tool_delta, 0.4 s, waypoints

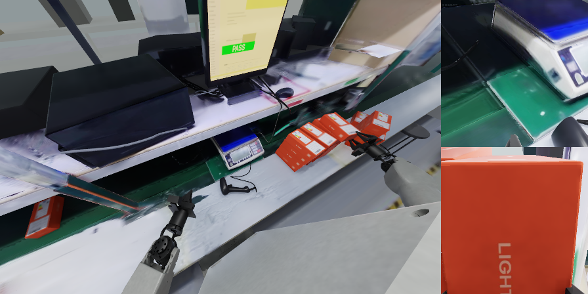R 772 542 477, -36 0 93, 0 -100 0, 51. L -135 572 165, 22 27 94, 97 -17 -17, 0. Base. Head -29 54. Camera 791, 0 81 59, 100 0 0

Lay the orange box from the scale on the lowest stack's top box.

R499509502498500500539 L500500500500500500500 B500500499
